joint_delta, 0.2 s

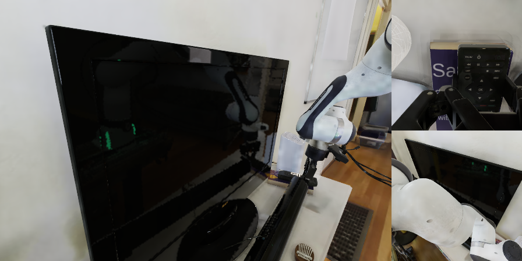R joints -40 52 2 -97 14 153 -79, 526 -403 49, 11 6 -99, -48 88 0, 54. Camera 187 448 524, 78 -54 -31, -57 -82 1

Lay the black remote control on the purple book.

R494506507505503504495460
